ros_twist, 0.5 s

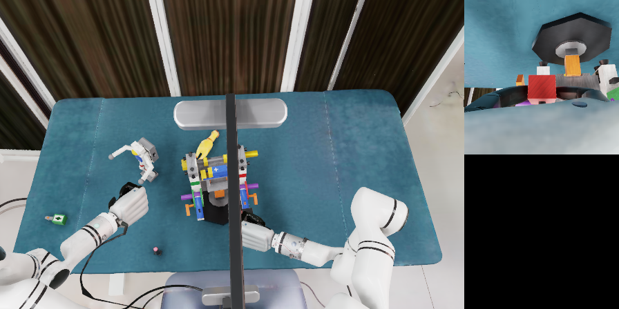R 346 -63 162, 72 4 -70, -5 100 0, 27, tips -9 98 120, -26 120 148, -24 69 86, -40 74 74, -55 78 62. L 392 287 256, 62 46 -63, 39 -89 -26, 40, tips -12 91 125, 3 126 151, 10 72 83, 28 75 80, 45 79 71. Camera -43 0 1238, 49 -2 -87, -6 -100 -1

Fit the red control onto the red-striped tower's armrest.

right_twist: {linear: {x: -0.005, y: 0.002, z: -0.004}, angular: {x: 0.01, y: 0.01, z: 0.01}}
right_gripper: {position: 0.055}
right_thumb: {thumb_x: 0.000, thumb_y: 0.000, thumb_z: 0.000}
right_index: {index_x: 0.000, index_y: 0.000, index_z: 0.000}
right_middle: {middle_x: 0.000, middle_y: 0.000, middle_z: 0.000}
right_ring: {ring_x: 0.000, ring_y: 0.000, ring_z: 0.000}
right_little: {little_x: 0.000, little_y: 0.000, little_z: 0.000}
left_twist: {linear: {x: -0.021, y: -0.095, z: 0.004}, angular: {x: -0.20, y: -0.11, z: -0.22}}
left_gripper: {position: 0.087}
left_thumb: {thumb_x: 0.002, thumb_y: -0.018, thumb_z: 0.018}
left_index: {index_x: -0.001, index_y: 0.028, index_z: 0.002}
left_middle: {middle_x: 0.000, middle_y: 0.000, middle_z: 0.000}
left_ring: {ring_x: 0.000, ring_y: 0.000, ring_z: 0.000}
left_little: {little_x: 0.000, little_y: 0.000, little_z: 0.000}
